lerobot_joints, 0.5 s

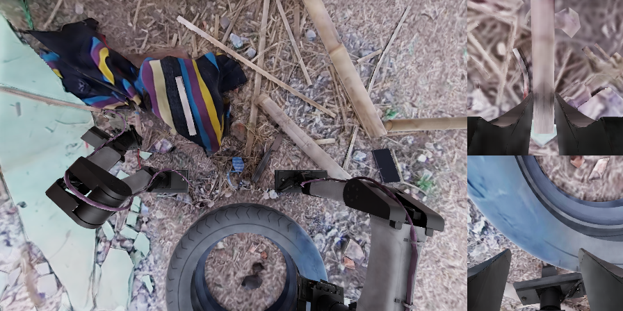R joints 168 88 89 -71 0 2, -297 -237 300, -33 7 -94, 24 97 -1, 73. L joints 48 79 16 2 23 35, 187 435 62, 59 7 -81, 12 -99 0, 22. Camera 53 3 854, 7 -1 -100, 0 -100 1
{"right_j1.pos": 167.8, "right_j2.pos": 88.2, "right_j3.pos": 88.6, "right_j4.pos": -70.9, "right_j5.pos": -0.2, "right_j6.pos": 1.8, "right_grip.pos": 84, "left_j1.pos": 47.8, "left_j2.pos": 78.6, "left_j3.pos": 16.2, "left_j4.pos": 1.7, "left_j5.pos": 22.9, "left_j6.pos": 34.7, "left_grip.pos": 25}

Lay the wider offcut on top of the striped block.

{"right_j1.pos": 167.8, "right_j2.pos": 88.2, "right_j3.pos": 88.6, "right_j4.pos": -70.9, "right_j5.pos": -0.2, "right_j6.pos": 1.8, "right_grip.pos": 83, "left_j1.pos": 47.9, "left_j2.pos": 73.4, "left_j3.pos": 16.8, "left_j4.pos": -2.4, "left_j5.pos": 22.3, "left_j6.pos": 32.2, "left_grip.pos": 3}
